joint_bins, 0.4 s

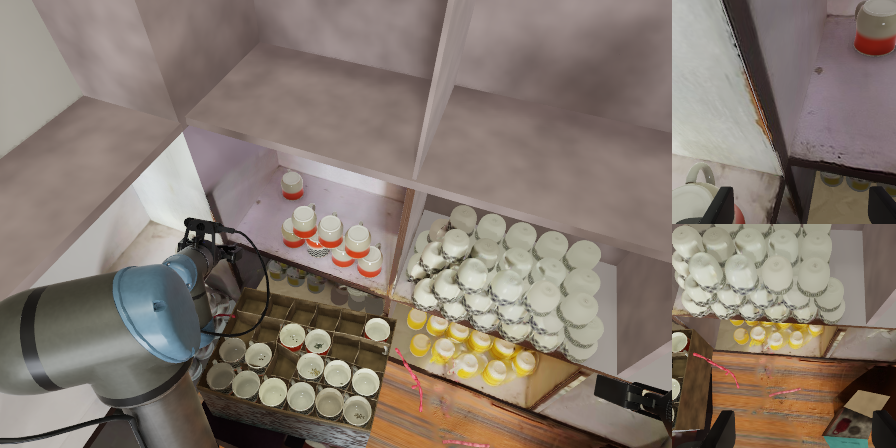R joints -72 -53 -112 -78 84 16, 368 -357 410, 48 2 -88, 1 -100 -2, 88. L joints -58 -112 -131 20 79 20, 606 469 100, 72 21 -66, 17 -98 -12, 87. Camera 80 -20 1002, 59 19 -78, 30 -95 0

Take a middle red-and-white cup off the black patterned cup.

128 128 128 128 128 128 255 116 127 162 63 62 200 254
